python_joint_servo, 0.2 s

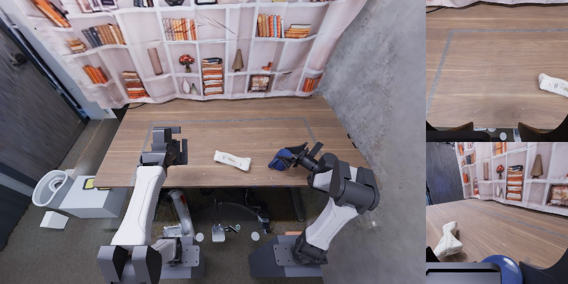R joints -25 112 41 71 -68 0, 422 -268 98, 72 70 0, 70 -72 -1, 69. L joints -1 74 70 -43 -1 0, 330 247 205, 69 1 -72, 0 -100 -1, 73. Camera -68 77 822, 62 1 -78, -1 -100 -2
right.servo_j([-0.430, 1.959, 0.715, 1.235, -1.195, 0.000])
right.gripper.move(0.069)
left.servo_j([-0.019, 1.285, 1.220, -0.742, -0.018, -0.001])
left.gripper.move(0.073)

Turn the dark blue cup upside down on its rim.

right.servo_j([-0.428, 1.933, 0.713, 1.194, -1.194, -0.006])
right.gripper.move(0.074)
